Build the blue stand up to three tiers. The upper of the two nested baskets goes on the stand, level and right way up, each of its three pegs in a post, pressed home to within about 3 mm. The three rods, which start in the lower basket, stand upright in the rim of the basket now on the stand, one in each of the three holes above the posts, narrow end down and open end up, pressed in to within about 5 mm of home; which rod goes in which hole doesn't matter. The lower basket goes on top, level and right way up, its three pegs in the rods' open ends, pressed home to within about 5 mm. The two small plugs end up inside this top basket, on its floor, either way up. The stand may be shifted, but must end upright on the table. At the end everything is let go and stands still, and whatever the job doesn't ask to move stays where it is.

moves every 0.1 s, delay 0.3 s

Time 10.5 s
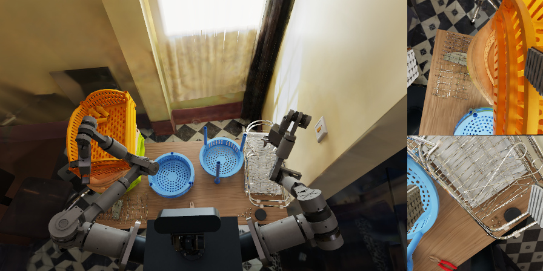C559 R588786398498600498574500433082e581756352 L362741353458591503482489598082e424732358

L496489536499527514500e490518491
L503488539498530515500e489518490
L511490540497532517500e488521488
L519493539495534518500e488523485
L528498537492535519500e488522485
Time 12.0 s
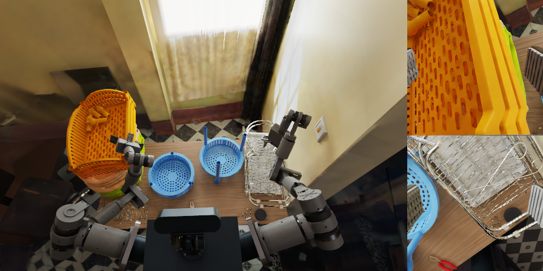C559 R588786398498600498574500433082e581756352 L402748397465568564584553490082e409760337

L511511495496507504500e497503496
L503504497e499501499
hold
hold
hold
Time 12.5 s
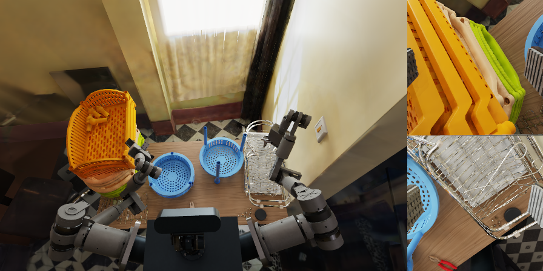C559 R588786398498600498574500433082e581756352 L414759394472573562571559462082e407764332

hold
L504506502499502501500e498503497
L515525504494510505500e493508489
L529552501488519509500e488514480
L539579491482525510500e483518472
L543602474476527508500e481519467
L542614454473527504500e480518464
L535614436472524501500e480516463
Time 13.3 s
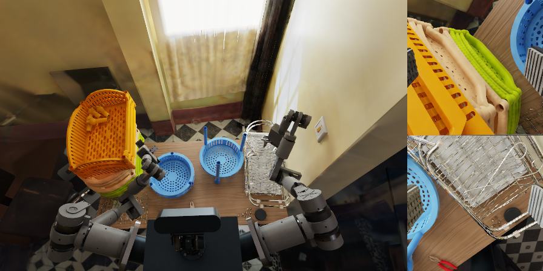C559 R588786398498600498574500433082e581756352 L424775394479579557555558440082e404767326

L526600427473518499500e484512466
L517577433478512497500e488509472
L507545456487506498500e491505482
L501516483495502500500e497502494
L500502497
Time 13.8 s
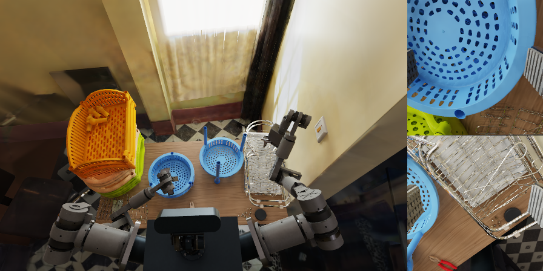C559 R588786398498600498574500433082e581756352 L445830366497598519518519404082e396775309

hold
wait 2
L499505499500500500479
L499510498500500500479
L499512498500499500474e486498509
L499511498500499500491e483496514
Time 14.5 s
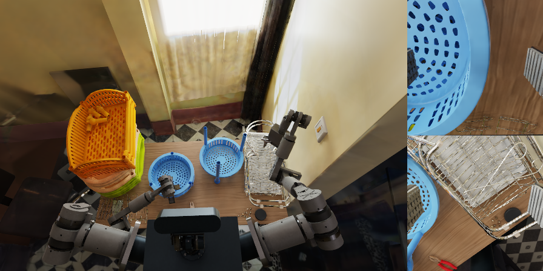C559 R588786398498600498574500433082e581756352 L447838358499599511515511402080e393776305

L497511500
L498510501
L499506500e490496512
L499506500e488495515
L498507502
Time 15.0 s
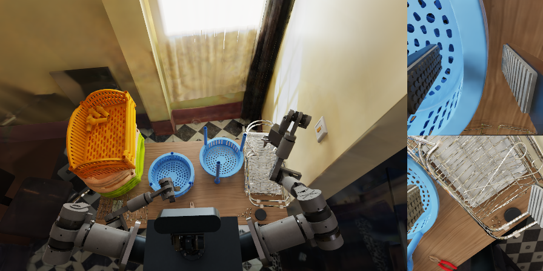C559 R588786398498600498574500433082e581756352 L447844358499599512515512402051e389776308

L500506501
L500503500
Le495497507
L500500500500500500460e496497507
L499499501501501500460
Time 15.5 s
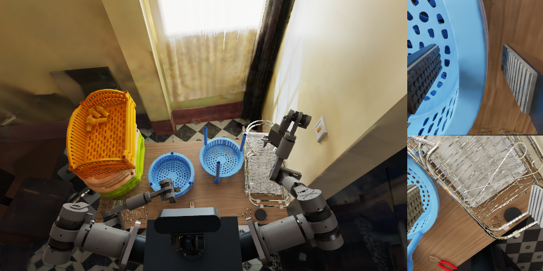C559 R588786398498600498574500433082e581756352 L446848358498599511515512402051e386775311

L500500500500500500460
L500500500500500500480
L500499501500500500481
L499501500500500500481
hold
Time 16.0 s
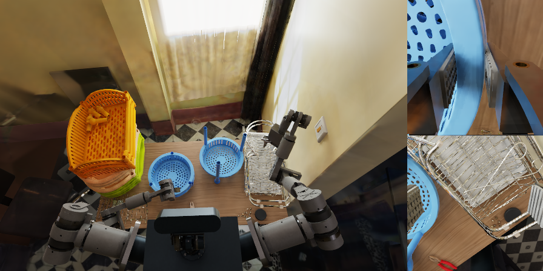C559 R588786398498600498574500433082e581756352 L446848357499599511515511402020e385774312

L500495500
L500489500
L500488500
L501488501e495494515
L501489501e494493517
L499489502
L500494501
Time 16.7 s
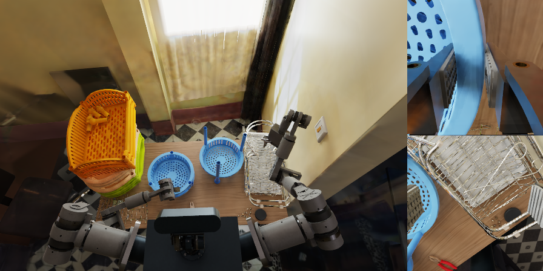C559 R588786398498600498574500433082e581756352 L446845357499599511515511402020e385774312

hold
hold
hold
L500493507500501501490e503498506
L503474525499505501490e511492521
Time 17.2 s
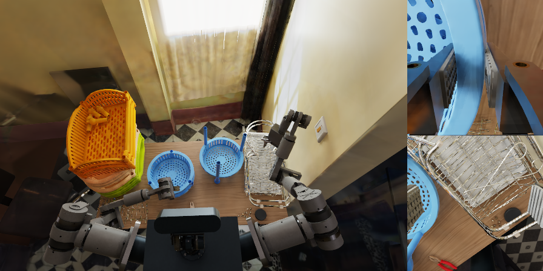C559 R588786398498600498574500433082e581756352 L446841357499599511515511402020e384771318

L509449544499509500490e521483538
L515425553499513499490e529473551
L521407550498519497490e535463557
L525398539496524494490e538456554
L526398526497527493490e538452548
L523408513498526493490e534453538
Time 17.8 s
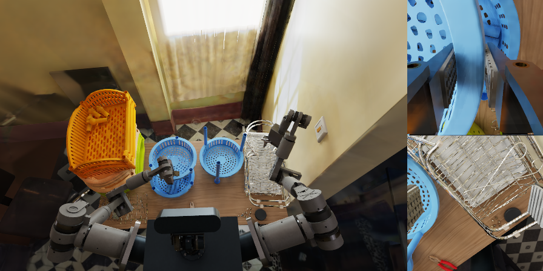C559 R588786398498600498574500433082e581756352 L448816375499600508497508400020e392763334

L517426505499522494490e528461527
L510455502500514496490e517476515
L505482502500505498490e507490506
L502497501
hold
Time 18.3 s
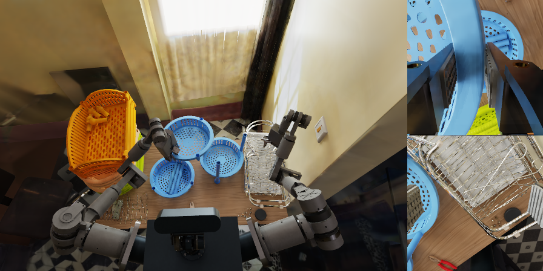C559 R588786398498600498574500433082e581756352 L458770384511599501454506411020e408742355

hold
hold
L504500500500502500490e501499500
L514502503500507500490e505494502
L526505507501512500490e510489504
L535509511501516500490e514484506
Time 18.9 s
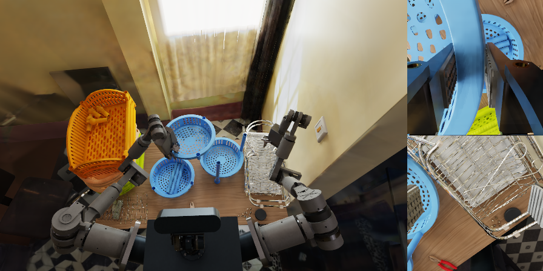C559 R588786398498600498574500433082e581756352 L459768384512599499452505413020e410739357

L540511514501519501490e517479507
L539512518503519501490e520476506
L537513522504519501490e520476505
L533513525504517501490e520475504
L525511527505515501490e518477503
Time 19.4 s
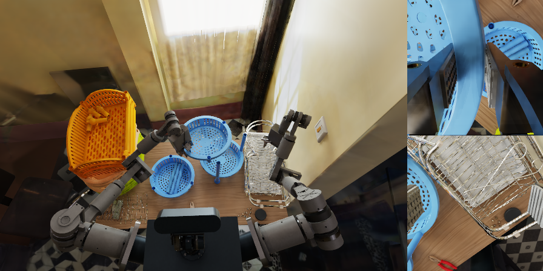C559 R588786398498600498574500433082e581756352 L476773390512599498429507430020e416732359

L518508525505512501490e514481502
L513505521505508501490e511485501
L506503513503505501490e507492500
L501501505e503497500
hold
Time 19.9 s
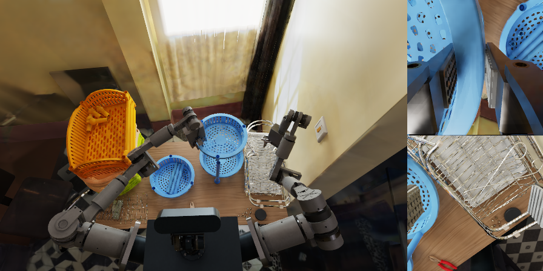C559 R588786398498600498574500433082e581756352 L490779404511599503412511454020e425721361

hold
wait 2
L502504499e500503499
L504513497e502507496
L504515497e501508496
L502508498e500504498
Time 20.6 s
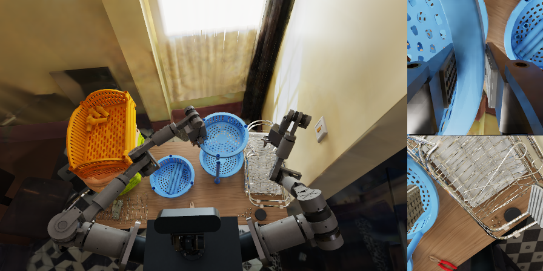C559 R588786398498600498574500433082e581756352 L491779406511599505410511458020e427719361

hold
hold
hold
hold
L499503500500501500490
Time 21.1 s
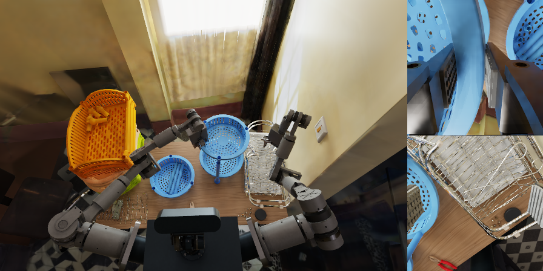C559 R588786398498600498574500433082e581756352 L493783405511599504410511458020e428721360

L499505500
L499505501
L500504501e494495505
L500504500e493493506
L497504502
L498504501
L500503500
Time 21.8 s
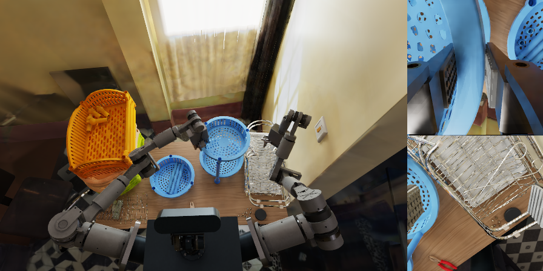C559 R588786398498600498574500433082e581756352 L494786405511599503410512458020e427720360

L500502500
L500502500e494493505
L500503500e494492506
L497503501
L499502501
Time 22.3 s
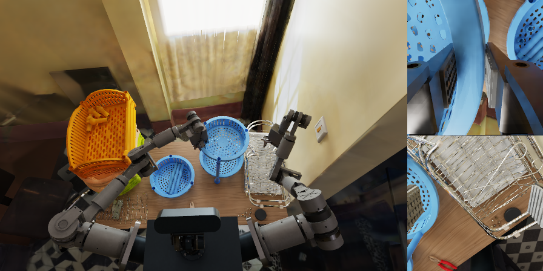C559 R588786398498600498574500433082e581756352 L493787405511599504410511458020e426720361

L500502500
L500502500
L500502500e496493504
L500502500e495492505
L498502502
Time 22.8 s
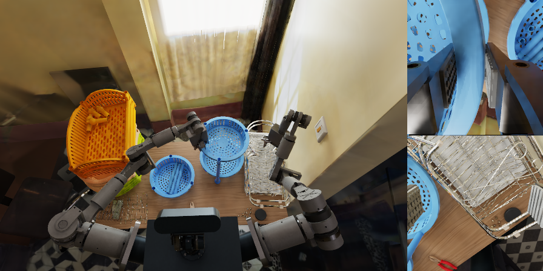C559 R588786398498600498574500433082e581756352 L493788405511599504410512458020e424718362

L499503501
L500502500
hold
Le497494503
Le497494503
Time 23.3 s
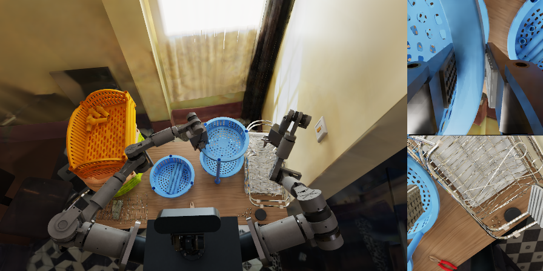C559 R588786398498600498574500433082e581756352 L493790405511599504410511458020e423717363

L498500502
hold
hold
hold
hold
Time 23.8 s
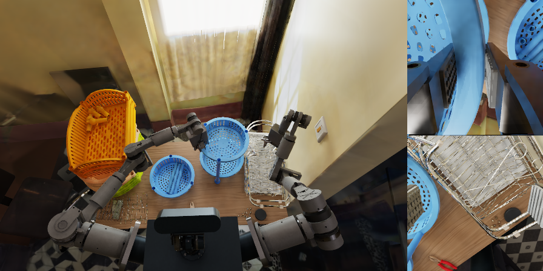C559 R588786398498600498574500433082e581756352 L493790405511599504410511458020e423716364

hold
hold
L500501500
L500503500499501500490
L500503500
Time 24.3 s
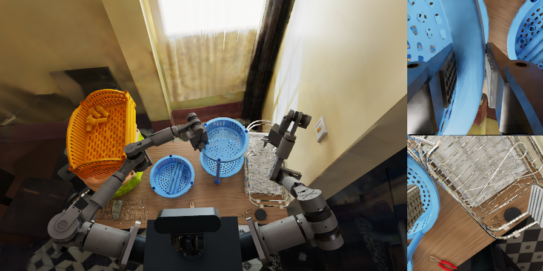C559 R588786398498600498574500433082e581756352 L493790405511599504410511458020e422715364

L500502500
L500502500e500493502
L500502500e500492502
L499502501500500501490
L500503500
L500503500
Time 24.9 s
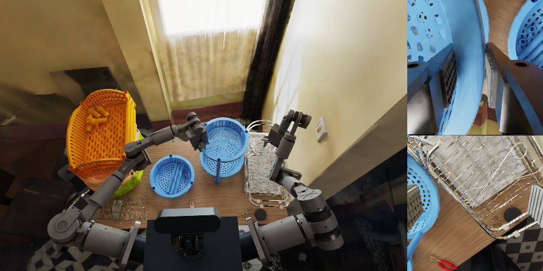C559 R588786398498600498574500433082e581756352 L493791406511599503410512459020e422714364

L500503500
L500503499500500501490e502493501
L500503499e502492501
L498501502
hold
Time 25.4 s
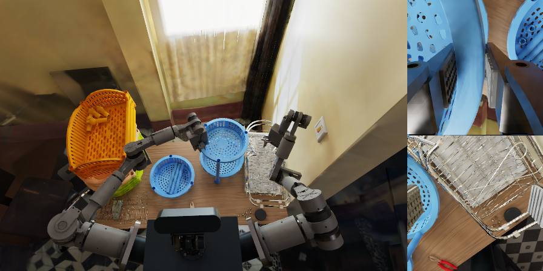C559 R588786398498600498574500433082e581756352 L493792406510599503409511459020e423714364

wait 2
L500500499500500500521
L500500499500499500521
L499501500500499501519
L500500500500500500507
L501495499
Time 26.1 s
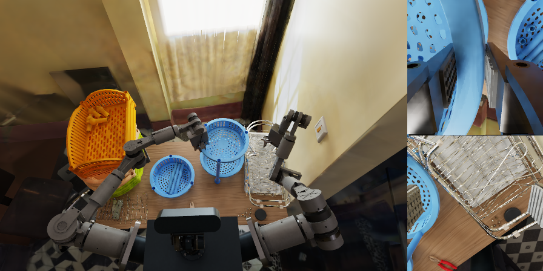C559 R588786398498600498574500433082e581756352 L493792406510599503409510459026e423712365

L500491500
L500490501
L500489501e500487503
L501489500e500486503
L499490501
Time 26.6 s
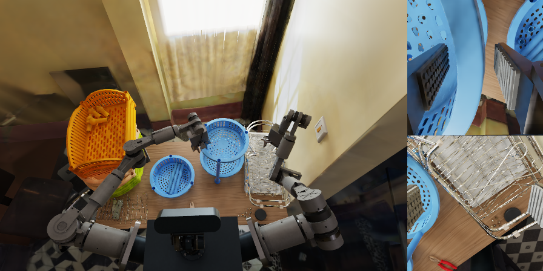C559 R588786398498600498574500433082e581756352 L493791405510599503409510459038e423711365

L499494501
hold
hold
hold
L484488515501498501500e494498503
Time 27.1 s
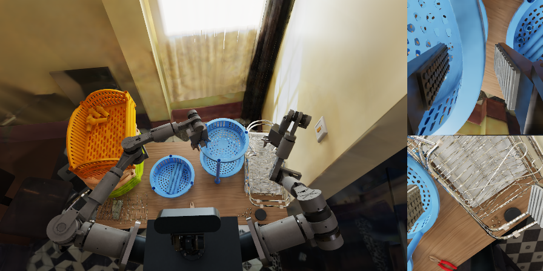C559 R588786398498600498574500433082e581756352 L493786406510599503409510459038e421707367

L451467542503495503500e476495510
L444464546504493502500e472495511
L473482522502496500500e484498505
L496497502
hold
hold
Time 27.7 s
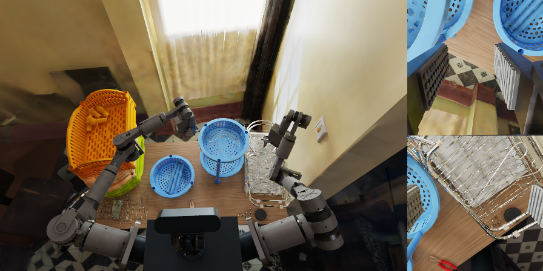C559 R588786398498600498574500433082e581756352 L475775419506599508412509453038e414705369

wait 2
L496510501501501502500e499505499
L485534503503503505500e494521497
L472562500506506509500e487540493
L466583492507510512500e481553487
L466593481507513512500e479559481
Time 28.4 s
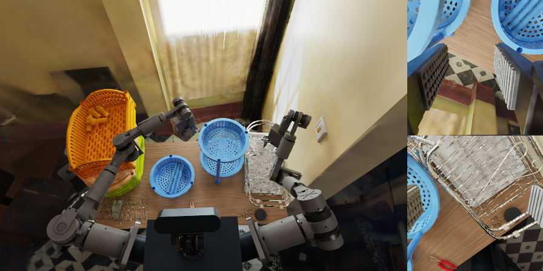C559 R588786398498600498574500433082e581756352 L473778420504599509411508454038e412708369

L471591468506515510500e477559476
L479581459503516508500e479553473
L487562460501514505500e484540476
L493538472500509502500e489525484
L497515487500503501500e496510493
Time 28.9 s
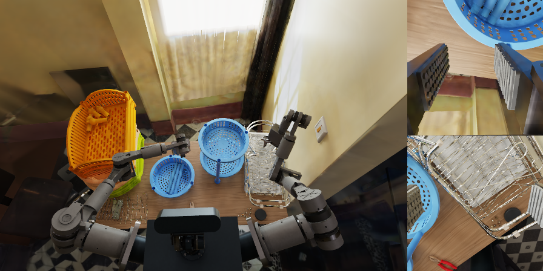C559 R588786398498600498574500433082e581756352 L458821411489596524403494476038e403734361

L499502497
hold
hold
hold
L499504502501501499500e496503498
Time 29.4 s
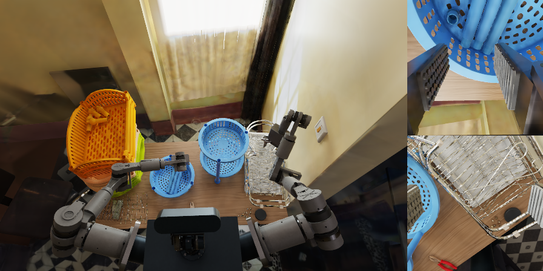C559 R588786398498600498574500433082e581756352 L457835402489596526401492487038e398745354

L495514506503502496500e484510493
L489525508506505493500e468519486
L485532504508508491500e455524478
L481534495509510490500e447526471
L481532484508512489500e444524465
L482527473506513490500e446519462
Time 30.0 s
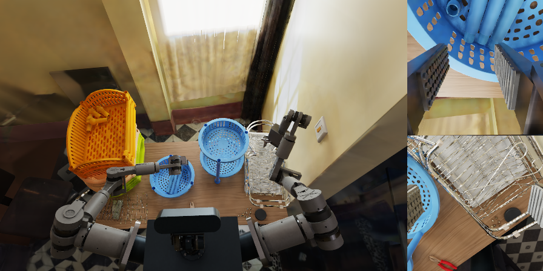C559 R588786398498600498574500433082e581756352 L455841405499594534400501493038e390749349

L485520467505512492500e454514464
L490515467503510494500e464509470
L493509478501506497500e479504482
L495504491e491501492
L498501498
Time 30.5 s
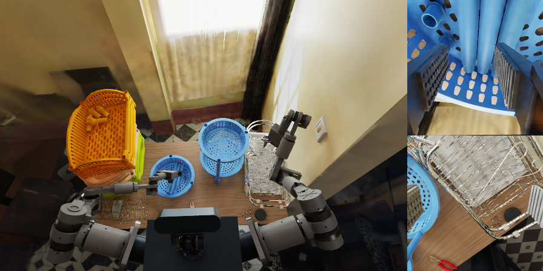C559 R588786398498600498574500433082e581756352 L449854395525586545403519518038e365760332

hold
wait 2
L500505500
L500510501501499500500
L498511501
L499512499
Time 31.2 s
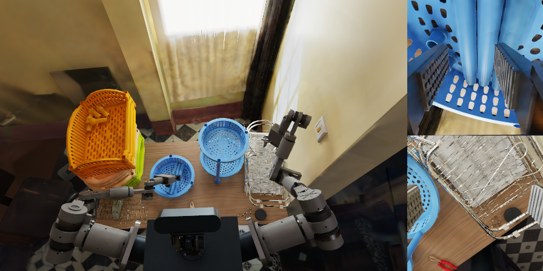C559 R588786398498600498574500433082e581756352 L448855391528585544405521521038e360761328

L494507501
L490502502
L487502502
L488501502
L492501501
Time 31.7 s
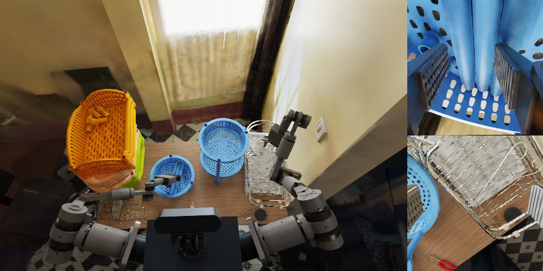C559 R588786398498600498574500433082e581756352 L448859392529584546405521522038e361762326

L492502501
L490502501
L491502501
L491502501
L492502501
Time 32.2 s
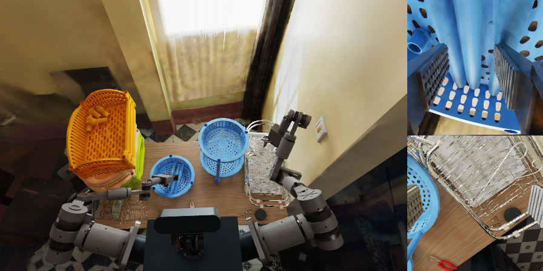C559 R588786398498600498574500433082e581756352 L444859393530584546405522522038e358761326

L491502501
L493501500
L495498500500499504500
L496495499501500508500
L498492500502501509500
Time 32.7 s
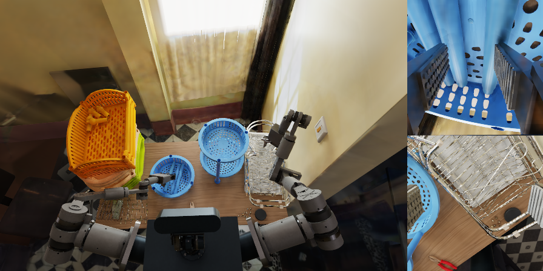C559 R588786398498600498574500433082e581756352 L440859394529584546405521522038e356760325

L499489501503500510500
L500491501503500509500
L500493500502500506500
L501497500
hold
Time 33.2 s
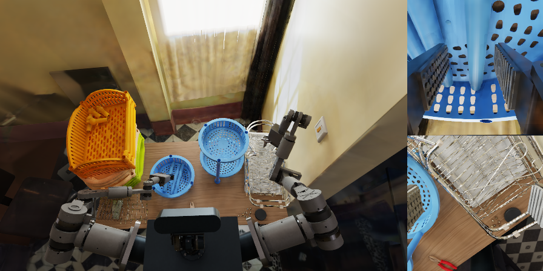C559 R588786398498600498574500433082e581756352 L435857393514587548402504520038e359759329

hold
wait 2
L499504500
L497508500
L496510501
L496510501
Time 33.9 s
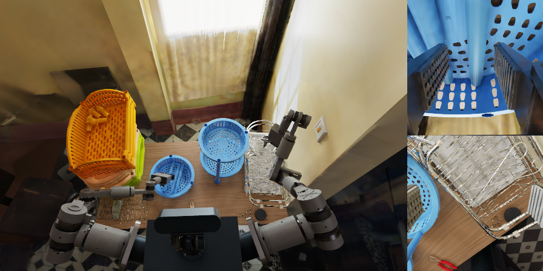C559 R588786398498600498574500433082e581756352 L436855394510587549402500521038e361760330

L497509500
L498509500
L499509500
L500509500
L500506499
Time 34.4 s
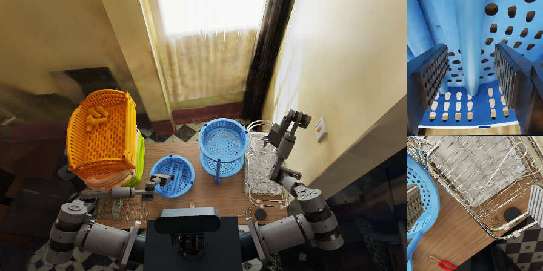C559 R588786398498600498574500433082e581756352 L434860394511587549402500521038e362761329

L500504499
L500505500
L500505500
L500503500
hold
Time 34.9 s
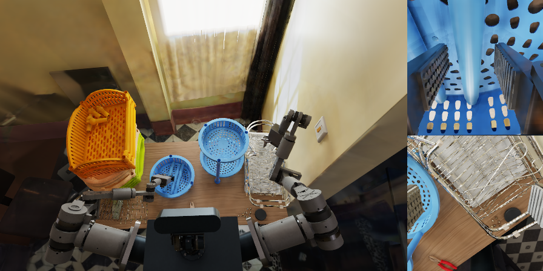C559 R588786398498600498574500433082e581756352 L434863394511587549402500521038e363762328

L500500500500500500495
L500500499500500500495
L500500499500500500495
L500500500500500500492
L500500500500500500492
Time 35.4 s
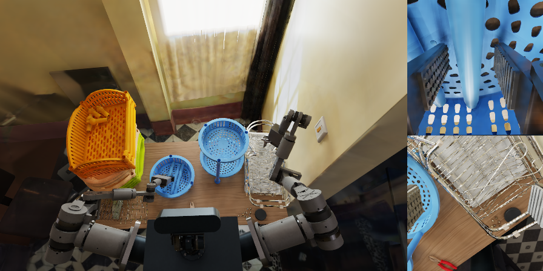C559 R588786398498600498574500433082e581756352 L434865394510587549402500521036e364762328

L500500500500500500492
L500500500500500500492
L500500500500500500492
L500500500500500500492
L500500500500500500492
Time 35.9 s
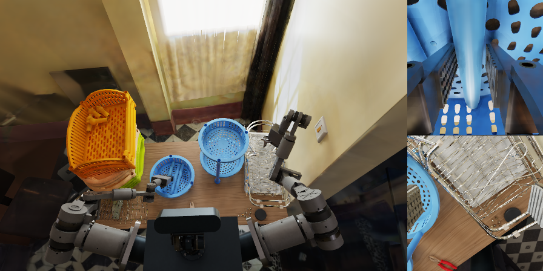C559 R588786398498600498574500433082e581756352 L434865394510587549402500521023e364762328

L500500500500500500495
L500500500500500500495
L500496500500500500506
L500492500
L500491500
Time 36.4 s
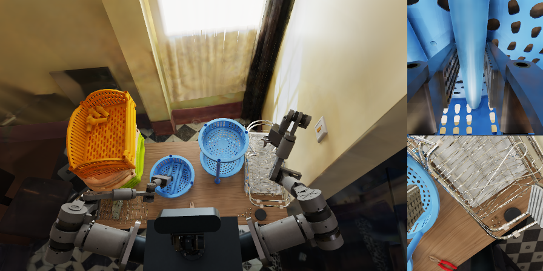C559 R588786398498600498574500433082e581756352 L434865394510587549402500521020e364762328

L500491501
L500492501
L500492501
L500496500
hold
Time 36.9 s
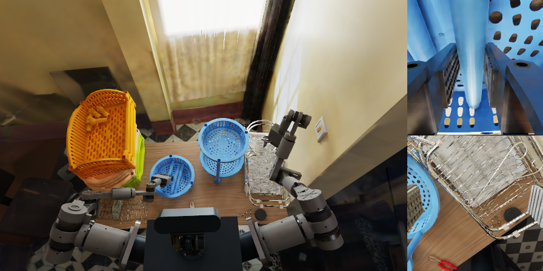C559 R588786398498600498574500433082e581756352 L435861393511587549402500521020e362761328

hold
hold
L503495501499499498500e498496504
L509481502498496492500e491488512
L516463503496492486500e484478520
L519450500493489483500e479470525
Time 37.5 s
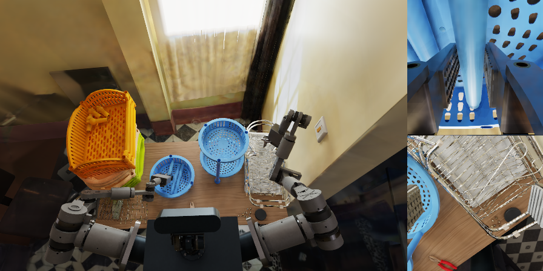C559 R588786398498600498574500433082e581756352 L435859393511587548402501521020e361759330

L520443494491489481500e476464526
L517442488490490482500e475461523
L512446484490490485500e478463519
L509457483492493488500e483470514
L505474488495497493500e489481508
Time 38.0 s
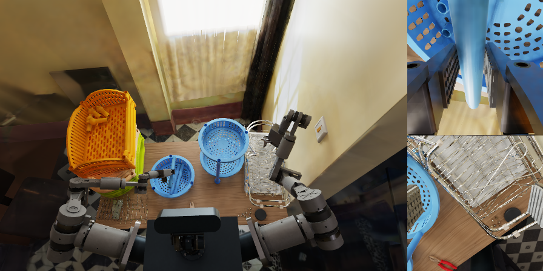C559 R588786398498600498574500433082e581756352 L444836391529586541405532501020e352747339

L500490497e497493503
L500498500
hold
hold
hold
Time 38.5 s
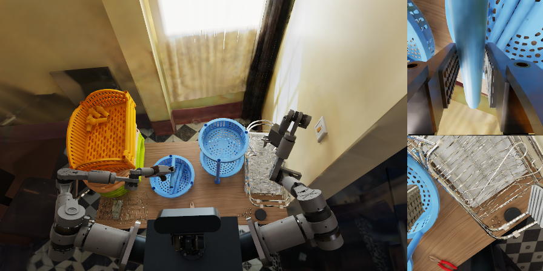C559 R588786398498600498574500433082e581756352 L448821385539585535412545488020e345735345

L504495504500499499500e502496505
L517481514501498495500e507485515
L532463526503498491500e513472526
L541447533504498489500e517459533
L545437534503498487500e520449535
L545432531502498487500e521443532
L542432527502499488500e521442526
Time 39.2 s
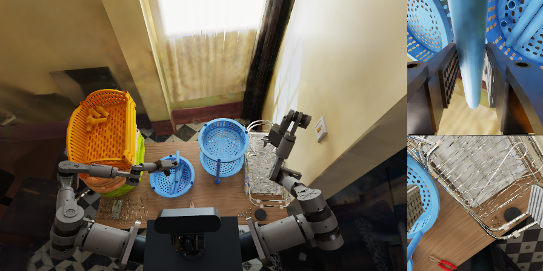C559 R588786398498600498574500433082e581756352 L457810392546580538417554486020e348726352

L535436522501499490500e518446519
L524451514500499493500e513457511
L515469509501500496500e508473506
L505488504e503489502
L500498501
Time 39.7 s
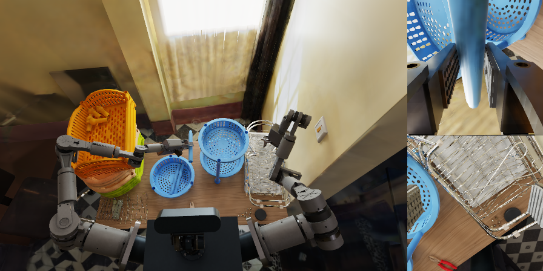C559 R588786398498600498574500433082e581756352 L478777407561568542432571484020e357700366

hold
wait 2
L503499502499499499500e502502500
L512497508497496496500e509504503
L522494516494492493500e518506505
L533490521491489491500e528508507
